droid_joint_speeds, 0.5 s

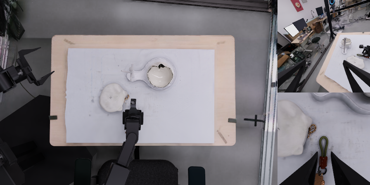R joints -80 30 94 -63 -82 20 55, 592 -146 32, 22 31 -93, 81 -59 -1, 35. L joints 110 -53 -81 131 55 58 -81, 429 212 417, 94 -2 -34, -13 -94 -31, 99. Camera 623 -142 1515, 3 4 -100, 82 -57 0

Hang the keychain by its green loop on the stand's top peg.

[0.03, -0.01, 0.01, 0.03, 0.03, 0.01, -0.04, 0.64, 0.00, 0.00, 0.00, 0.00, 0.00, 0.00, 0.00, 0.01]
